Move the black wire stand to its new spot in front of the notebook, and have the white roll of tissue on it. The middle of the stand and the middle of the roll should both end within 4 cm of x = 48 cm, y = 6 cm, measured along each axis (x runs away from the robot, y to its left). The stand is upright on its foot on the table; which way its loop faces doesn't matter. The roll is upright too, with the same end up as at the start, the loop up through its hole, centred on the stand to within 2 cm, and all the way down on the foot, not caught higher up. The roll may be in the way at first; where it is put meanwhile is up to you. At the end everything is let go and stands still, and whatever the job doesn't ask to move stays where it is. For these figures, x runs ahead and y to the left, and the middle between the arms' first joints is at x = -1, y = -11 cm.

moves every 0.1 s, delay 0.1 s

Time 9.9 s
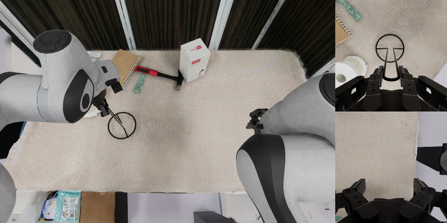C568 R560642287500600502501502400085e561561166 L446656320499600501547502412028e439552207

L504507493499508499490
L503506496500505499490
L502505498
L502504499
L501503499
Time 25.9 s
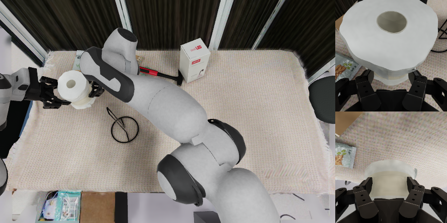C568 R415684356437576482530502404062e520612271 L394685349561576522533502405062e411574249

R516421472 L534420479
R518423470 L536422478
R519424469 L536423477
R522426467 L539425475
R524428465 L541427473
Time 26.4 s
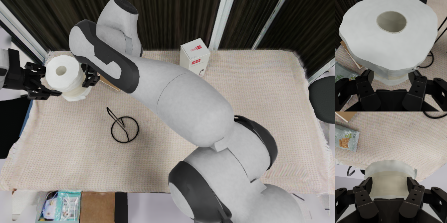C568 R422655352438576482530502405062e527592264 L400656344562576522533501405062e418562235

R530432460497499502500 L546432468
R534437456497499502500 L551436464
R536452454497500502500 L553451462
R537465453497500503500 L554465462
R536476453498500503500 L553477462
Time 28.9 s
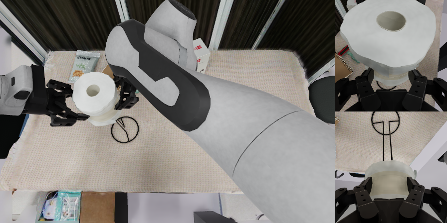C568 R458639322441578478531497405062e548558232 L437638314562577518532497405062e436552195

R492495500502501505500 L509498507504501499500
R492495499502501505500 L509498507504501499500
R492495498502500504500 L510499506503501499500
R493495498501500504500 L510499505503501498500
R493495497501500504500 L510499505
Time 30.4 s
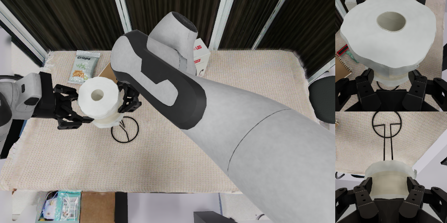C568 R459646322440577479531499405062e547559233 L438645315562576519531499405062e436552198

R490506500500500503500 L507509507
R490506500500500503500 L507508507
R491507500500500504500 L508509507
R491509500501500504500 L508510507
R490507499501500504500 L507508506
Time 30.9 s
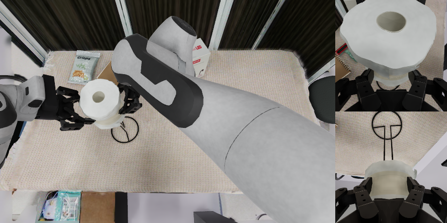C568 R459649322440577479531499405062e547559234 L438649315562576519531499405062e435552199

R490504499500500503500 L507505506
R490501499500500503500 L507502506
R490499500501500503500 L507500507
R490498500501500503500 L507500507
R490498500501500503500 L507500507
R491499500500500503500 L508500507
R491499499500500503500 L508500507
R491498499500500503500 L508500506
R491511500500500503500 L508512507
R491523500500500503500 L508524508
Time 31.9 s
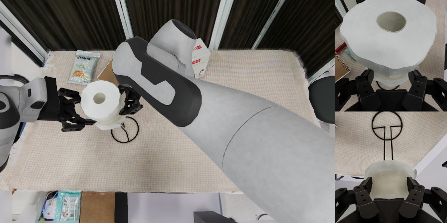C568 R459651322439577480531499405062e547560235 L438650315562576519531499405062e435552201

R491537501500500503500 L508538508
R491546501500500503500 L508547508
R490542501500500503500 L507542508
R490542502500500503500 L507543509
R490542503500501503500 L507543510
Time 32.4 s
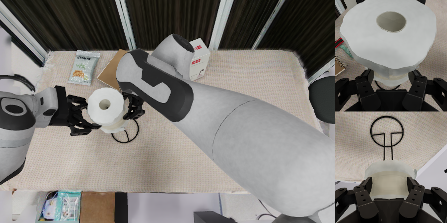C568 R459664322440577479531499405062e546562240 L438664315562576520532499405062e433552207

R490536503501501503500 L507537510
R490539502501500503500 L507540509
R490541502501500503500 L507543509
R490536502500500503500 L507538509
R490540502500500503500 L507541509
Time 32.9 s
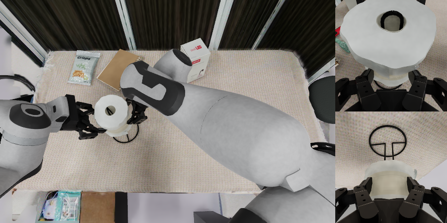C568 R459679323440577479531499405062e544567247 L438678316562576520532499405062e430554218

R490542503500500503500 L507544510
R489537504501501503500 L506538511
R489538505501501503500 L506540512
R489536506501501503500 L506538513
R489533507501501503500 L506535514
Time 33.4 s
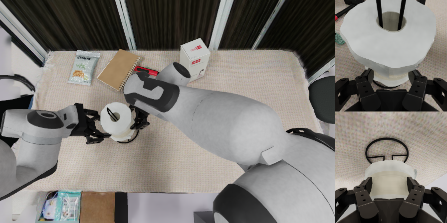C568 R460693322440577479531498405062e542572254 L439693315562576520532499405062e428558229

R488524507501500503500 L505526514
R488521508501500503500 L505523515
R488517508501500503500 L505519515
R488515507501501503500 L505517514
R488513506501501503500 L505515513
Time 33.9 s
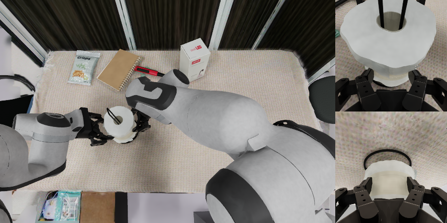C568 R460703323440577479531498405062e540577259 L439702315562576519532498405062e427562237

R488511506501501503500 L505513513
R488510506501500503500 L505512513
R488510506501500503500 L505512513
R488510506501500503500 L505512512
R488509505501501503500 L505512512
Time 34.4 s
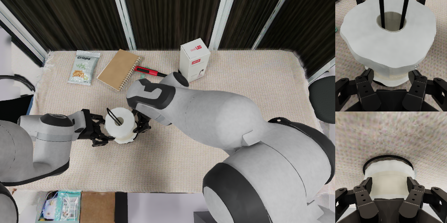C568 R460707323440577479531498405062e540579261 L439706315562576519532498405062e426564240

R488507505501501503500 L505509512
R488504505501501503500 L505506512
R489502505501501503500 L506504512
R489501505501500503500 L506503512
R489501505501500503500 L506503512
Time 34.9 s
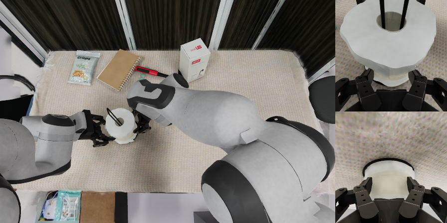C568 R460709323439577479531498405062e540581262 L439708316562576519531499405062e426565242

R489501505501500503500 L506503511
R489502504 L506503511
R490502503 L507503510
R500501506501501502510 L497503507501501499510
R510501509501501502510 L488503504501501499510
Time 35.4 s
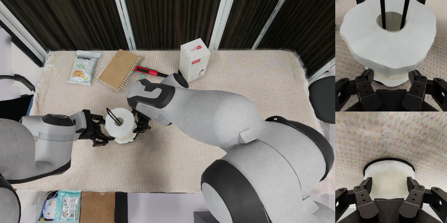C568 R459709324439576479531499405063e540581262 L438708316562576520532499405063e425565242

R524497514501501502507 L474498499501501499507
R538493518 L461494495
R544491518 L457492493
R549477517 L453477492
R551463514 L453463491
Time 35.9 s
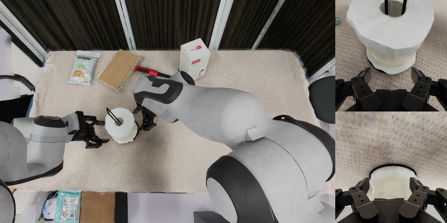C568 R465708328437575481529500404072e543580262 L430708314562576520532499405072e424564240

R548451510 L458450492
R546445506 L462443492
R536459499499498498500 L475455494
R527475494498499497500 L486471495
R520491490497499496500 L494486494
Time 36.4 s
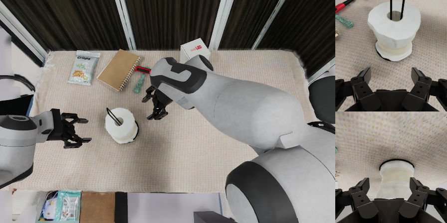C568 R476692334435574482530503405072e548574258 L417694312562575521531501405072e422560231

R517500490497499496500 L497496493
R516503491497499497500 L497499493
R515502493498500497500 L496499495
R514500495498500498500 L495498497
R510498497 L496498499
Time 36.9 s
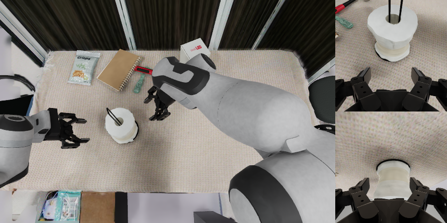C568 R479692332436575480531501405072e549572256 L417692311563575520531500405072e422559229

R506496498 L497497500
R502497499 L499497501
L500498502
L501499502
hold
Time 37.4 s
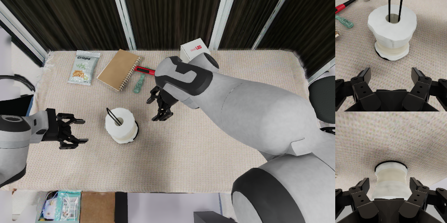C568 R481691332437575480530500405072e549571255 L416691311563575520531499405072e422559229

hold
hold
R499501501
R499501502
R499501502
R499501502
R499501502
R499501502
R499501502
R499501502
R499501502
R499501502
R499501502
R499501502
R499500502
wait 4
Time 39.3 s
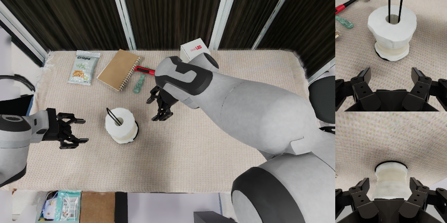C568 R481691332437575480530500405072e550572255 L416691311563575520531499405072e422559229

hold
hold
hold
